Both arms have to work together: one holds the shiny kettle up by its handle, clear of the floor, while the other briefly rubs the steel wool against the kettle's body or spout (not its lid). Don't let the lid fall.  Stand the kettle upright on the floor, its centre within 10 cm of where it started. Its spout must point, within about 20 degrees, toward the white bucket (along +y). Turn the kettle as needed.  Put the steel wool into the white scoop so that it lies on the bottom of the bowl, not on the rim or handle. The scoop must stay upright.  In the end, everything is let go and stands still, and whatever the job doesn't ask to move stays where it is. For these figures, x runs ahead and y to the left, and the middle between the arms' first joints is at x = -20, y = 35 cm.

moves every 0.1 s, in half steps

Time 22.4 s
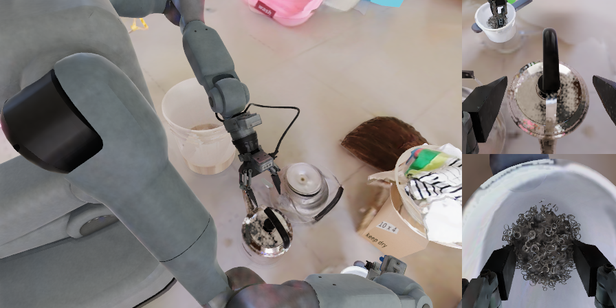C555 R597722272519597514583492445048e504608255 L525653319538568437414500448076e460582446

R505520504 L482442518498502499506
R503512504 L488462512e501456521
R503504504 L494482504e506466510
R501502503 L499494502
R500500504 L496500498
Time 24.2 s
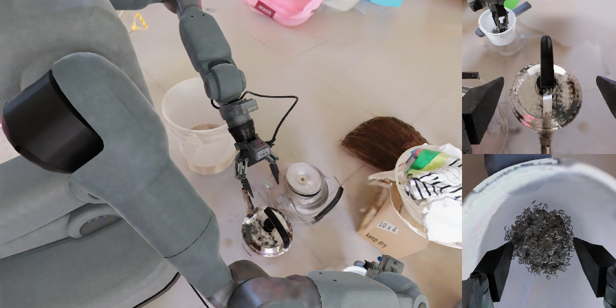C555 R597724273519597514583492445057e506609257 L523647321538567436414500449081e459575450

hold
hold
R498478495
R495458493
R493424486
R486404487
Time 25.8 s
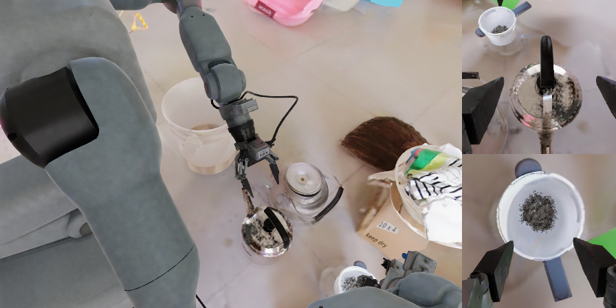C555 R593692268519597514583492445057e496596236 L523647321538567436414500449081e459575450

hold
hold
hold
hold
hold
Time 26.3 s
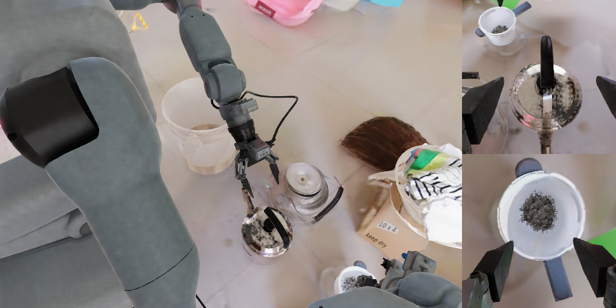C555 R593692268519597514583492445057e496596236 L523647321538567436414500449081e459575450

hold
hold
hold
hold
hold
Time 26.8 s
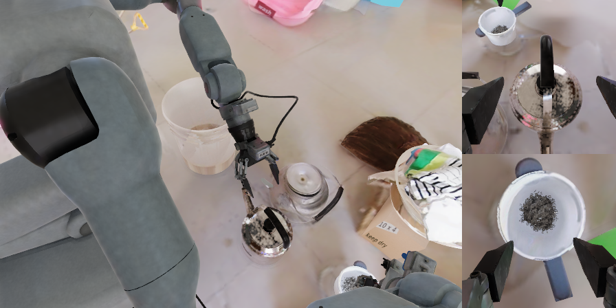C555 R593692268519597514583492445057e496596236 L523647321538567436414500449081e459575450

done
